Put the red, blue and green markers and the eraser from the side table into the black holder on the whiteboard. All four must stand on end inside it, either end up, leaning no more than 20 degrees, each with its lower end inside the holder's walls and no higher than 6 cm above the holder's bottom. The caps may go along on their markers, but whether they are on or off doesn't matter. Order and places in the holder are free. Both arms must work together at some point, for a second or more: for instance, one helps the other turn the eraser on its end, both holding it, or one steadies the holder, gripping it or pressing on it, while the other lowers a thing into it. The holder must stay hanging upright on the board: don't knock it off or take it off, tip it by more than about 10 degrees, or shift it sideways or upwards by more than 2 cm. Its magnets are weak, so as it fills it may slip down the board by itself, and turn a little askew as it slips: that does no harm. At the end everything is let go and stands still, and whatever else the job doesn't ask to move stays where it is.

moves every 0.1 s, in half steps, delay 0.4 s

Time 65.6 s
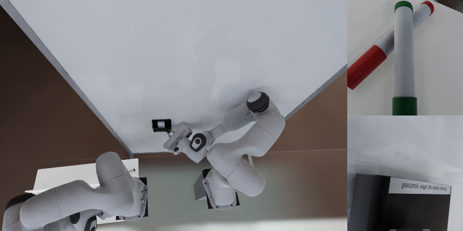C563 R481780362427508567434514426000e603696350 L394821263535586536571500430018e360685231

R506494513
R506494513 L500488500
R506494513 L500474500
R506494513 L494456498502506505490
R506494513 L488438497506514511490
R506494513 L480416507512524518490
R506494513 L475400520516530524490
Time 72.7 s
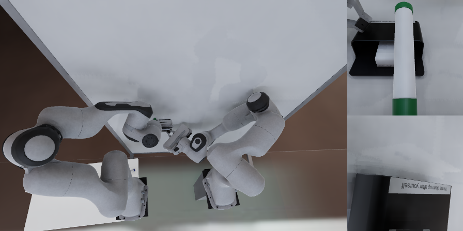C563 R481780362427508567434514426000e603696350 L464740361496573568400500494018e387629285

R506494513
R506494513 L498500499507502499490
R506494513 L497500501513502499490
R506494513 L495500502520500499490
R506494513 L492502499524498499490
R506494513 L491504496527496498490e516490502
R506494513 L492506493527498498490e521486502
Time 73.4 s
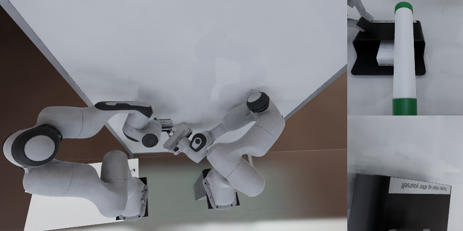C563 R481780362427508567434514426000e603696350 L465740361497572569400500496018e387629285

R506494513 L492506493529498499490
R506494513 L490506494529498499490
R506494513 L491508496530498499490
R506494513 L493508497530498499490e555470513
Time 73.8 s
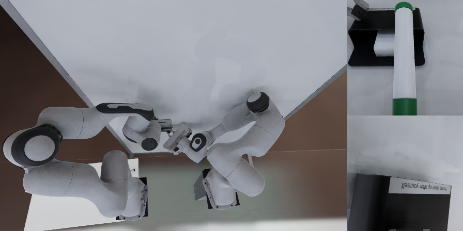C563 R481780362427508567434514426000e603696350 L464739362497565576400501496018e387629285

R506494513 L494508500529498499490e566466518
R506494513 L497508501530500501490
R506494513 L500506506530502501490
R506494513 L502506512532504500490
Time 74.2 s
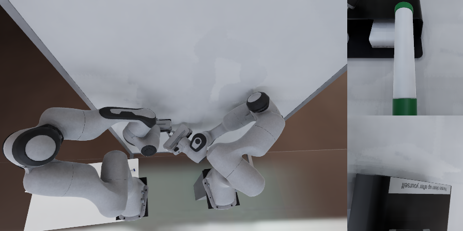C563 R481780362427508567434514426000e603696350 L462739363496555583400501495018e388628286

R506494513 L502508522529504499490e612458532
R506494513 L500510532522504498490e624458530
R506494513 L501508539518504499490
R506494513 L503506546513504499490
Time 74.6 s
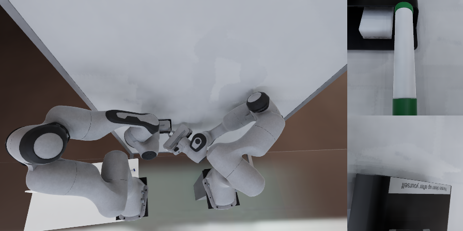C563 R481780362427508567434514426000e603696350 L460739364495545589400500494018e395625288

R506494513 L506508539512504498490
R506494513 L508512529508504497490
R506494513 L510518519506506496490e631474507
R506494513 L510522513506506496490e654474497
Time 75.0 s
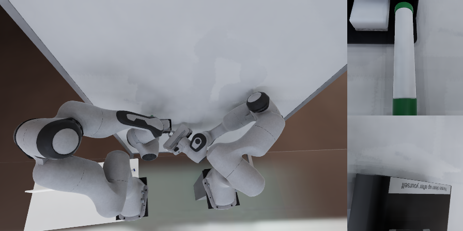C563 R481780362427508567434514426000e603696350 L459740368494539592400500493018e405621291

R506494513 L509530510507506499490
R506494513 L507532509509506499490
R506494513 L509540510509506499490
R506494513 L509546510508506497490
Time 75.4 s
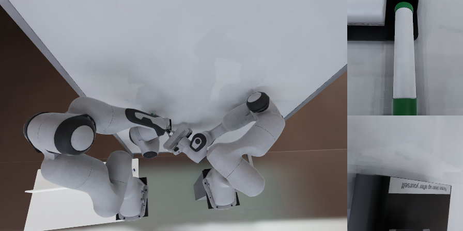C563 R481780362427508567434514426000e603696350 L459743370494539592400501493018e415619294

R506494513 L507556505505504493490e445554601
R506494513 L506562500501502492490e445558599
R506494513 L509558499500502494490
R506494513 L511542500
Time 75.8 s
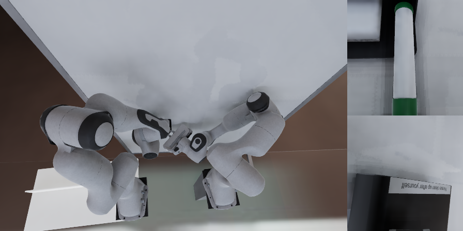C563 R481780362427508567434514426000e603696350 L459748371494536593400498495018e423620300

R506494513 L512534503
R506494513 L511526504e508524540
R506494513 L510524506e519518533
R506494513 L513522505503504497490
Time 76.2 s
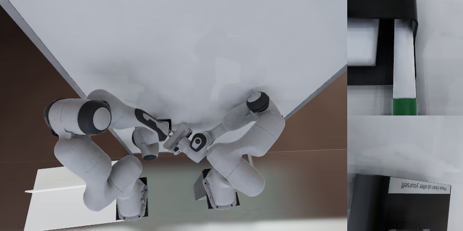C563 R481780362426509567434513426000e603696350 L458755371494537593400500494018e418625310

R506494513 L511514504506502496490
R506494513 L507514505505502493490
R506494513 L507518505506500491490e522514526
R506494513 L507518505506500491490e528512522
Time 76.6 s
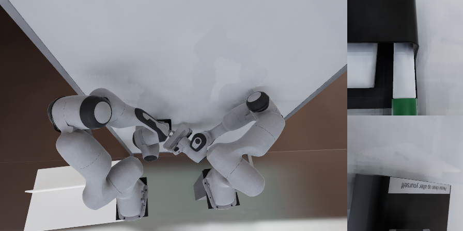C563 R481780362426509567434513426000e603695350 L458759371495538592400499495018e417628315

R506494513 L507512503505502493490
R506494513 L507506503505502493490
R506494513 L507502503505500493490
R506494513 L507498505506500491490
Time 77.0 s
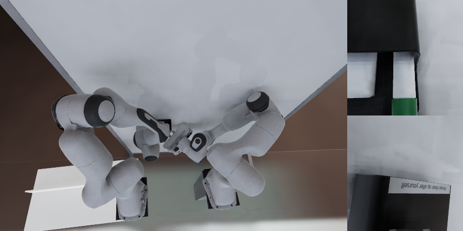C563 R481780362426509567434513426000e603695350 L458761371494538593400499495018e420629317

R506494513 L507498505506500491490
R506494513 L507500503505502493490
R506494513 L510500502504502495514
R506494513 L508500501501502496511
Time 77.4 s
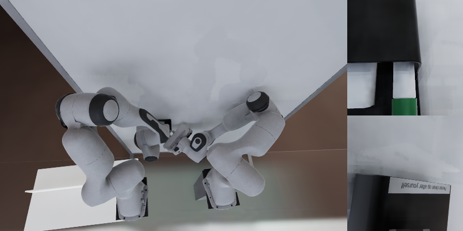C563 R481780362426509567434513426000e603695350 L458762371495537593400499495018e422630318

R506494513 L506502500501502498511
R506494513
R506494513
R506494513
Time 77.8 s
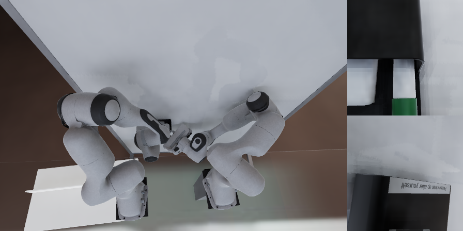C563 R481780362426509567434513426000e603695350 L459762371495535593400501495028e423630319

R506494513
R506494513
R506494513
R506494513
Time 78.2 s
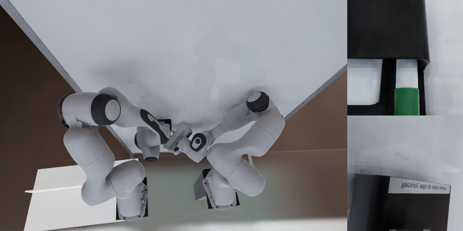C563 R481780362426509567434513426000e603695350 L460762371496535593400502495029e423630319

R506494513
R506494513
R506494513
R506494513
R506494513
R506494513 L499492487
R506494513 L500486474
R506494513 L498480462494498500500
R506494513 L496476451488494502500e552448430
R506494513 L485480451475488503500e559438412
R506494513 L479480457468484504500
R506494513 L473486461464482503471
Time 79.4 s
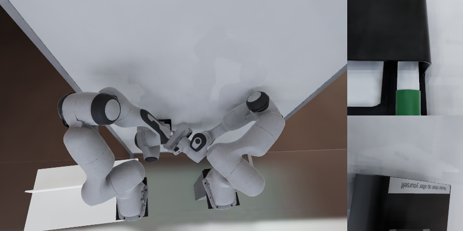C563 R481780362426509567434513426000e603695350 L460762370497536593400502496029e423630318

R506494513 L467494463460480503471
R506494513 L459510462458480503487
R506494513 L453522462454480503500
R506494513 L444538456452480502500
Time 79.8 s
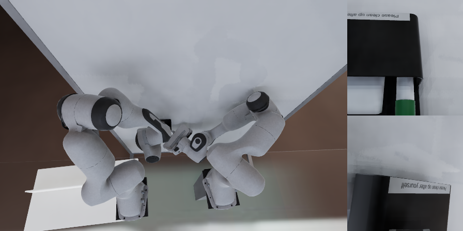C563 R481780362426509567434513426000e603695350 L459764364491551585401500489013e426626313

R506494513 L438548451450480501500
R506494513 L454536464463484500500
R506494513 L458542459464486498500
R506494513 L460548454461488495500
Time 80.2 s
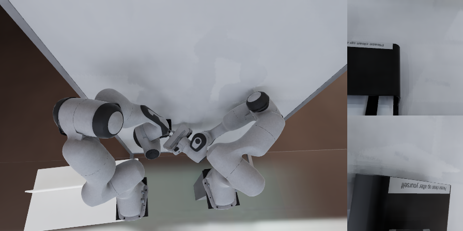C563 R481780362426509567434513426000e603695350 L453767358484568571402496481000e427623307

R506494513 L464546455463488496500
R506494513 L456548450462488493500e457524528
R506494513 L453548446463488491500e455526527
R506494513 L455544445463490491500
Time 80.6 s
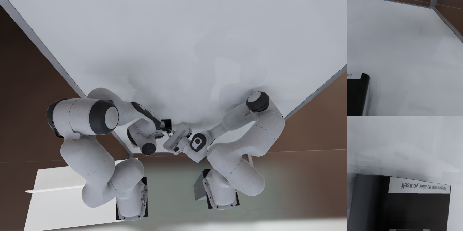C563 R481780362426509567434513426000e603695350 L445773352479580557403492476000e422624309

R506494513 L455540441465490490500
R506494513 L454538436464492488500
R506494513 L451534433465492486500
R506494513 L448532430465492484500
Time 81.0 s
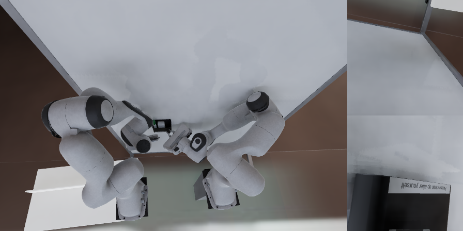C563 R481780362426509567434513426000e603695350 L437780344478589540405489472000e416627312

R506494513 L448530430466490482500
R506494513 L451528429466490482500
R506494513 L452530431467490480500
R506494513 L453534434469490481500
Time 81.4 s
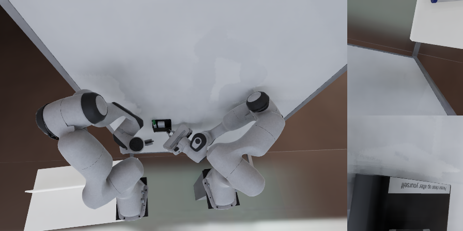C563 R481780362426509567434513426000e603695350 L428785334480595524405488470000e409630314

R506494513 L458538438470490479500
R506494513 L458544442470488477500
R506494513 L460548445471486475500
R506494513 L460550449473486476500
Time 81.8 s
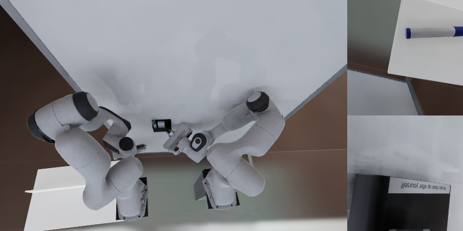C563 R481780362426509567434513426000e603695350 L419789322486599506406489467000e400635315

R506494513 L476538469481488482500
R506494513 L479534477485488483500
R506494513 L485526483488488482500e477544521
R506494513 L484520485488488482500e481538520
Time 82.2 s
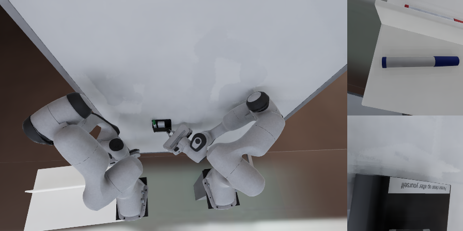C563 R481780362426509567434513426000e603695350 L411795311494599491407491464000e392641317

R506494513 L486518488490490483500
R506494513 L491514496492494488500
R506494513 L497510503496494490500
R506494513 L500506506497494490500
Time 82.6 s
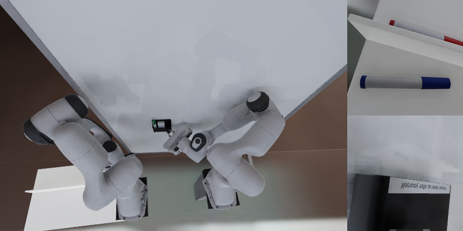C563 R481780362426509567434513426000e603695350 L406800305502598483408494460000e386648319

R506494513 L501504509497494490500
R506494513 L499502508497494490500e503514514
R506494513 L497502507497494490500
R506494513 L497502507497494490500
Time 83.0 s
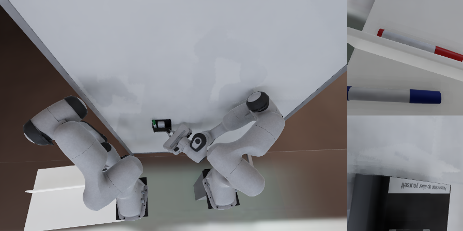C563 R481780362426509567434513426000e603695350 L403802301506598479409496459000e383652320

R506494513 L500500511499496493500
R506494513 L505500515499498493500
R506494513 L508498518
R506494513 L509496521
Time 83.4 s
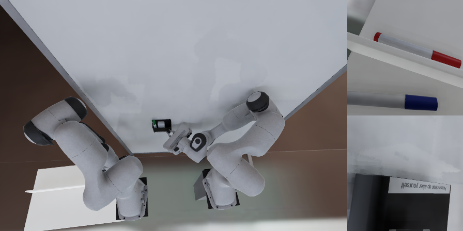C563 R481780362426509567434513426000e603695350 L402803299509597477410498456000e382654320

R506494513 L508496523
R506494513 L508494523
R506494513 L507496520
R506494513 L506498513
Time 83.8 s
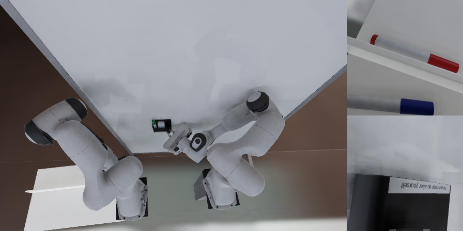C563 R481780362426509567434513426000e603695350 L401804298510596476410499456000e382655321

R506494513 L503498508
R506494513
R506494513
R506494513
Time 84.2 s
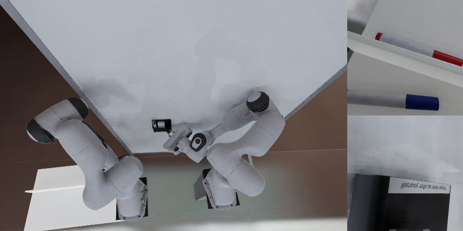C563 R481780362426509567434513426000e603695350 L402803301512596476410501457000e383655322

R506494513
R506494513
R506494513
R506494513 L499504493502506501540
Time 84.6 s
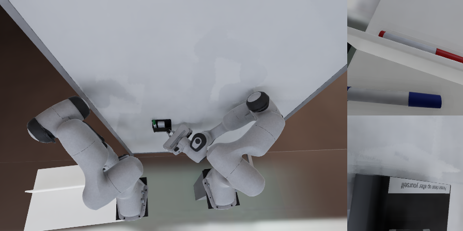C563 R481780362426509567434513426000e603695350 L402803301512596476410501456000e384655323

R506494513 L494508487502510501540
R506494513 L489516480502518501537
R506494513 L485522472502526501516
R506494513 L481528467500530500500
R506494513 L479532466501534498500
R506494513 L476536464501536498500
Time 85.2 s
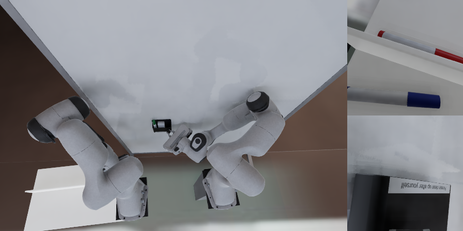C563 R481780362426509567434513426000e603695350 L402804301511596476410500457044e383656323

R506494513 L474540464503536497500
R506494513 L476542464503534497500e455536478
R506494513 L477542465503532497500
R506494513 L483548472503526497500
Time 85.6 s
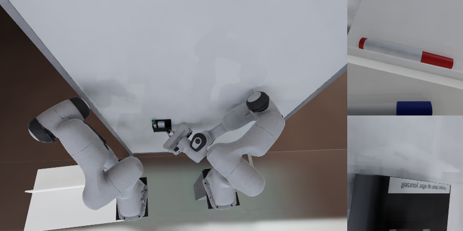C563 R481780362426509567434513426000e603695350 L400806296507596474405499470044e382658323

R506494513 L489556480503520497500
R506494513 L496556490503514497500
R506494513 L499556497503512497500e451550472
R506494513 L502548501506510496500e454540469
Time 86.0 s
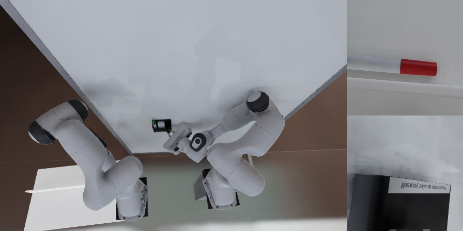C563 R481780362426509567434513426000e603695350 L396811291503596473402498483044e379663323

R506494513 L501538503506506496500
R506494513 L499526502505504498500
R506494513 L497516503504504500500
R506494513 L498512506504506500500
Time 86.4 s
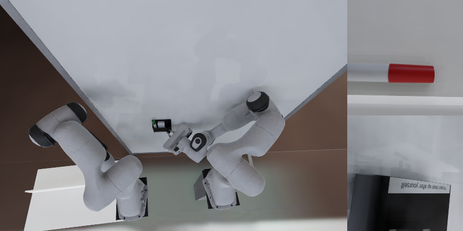C563 R481780362426509567434513426000e603695350 L396818289502596472401499487044e375668322

R506494513 L499510508504506500500
R506494513 L495508513504506500500
R506494513 L493508517503506499500
R506494513 L488508523
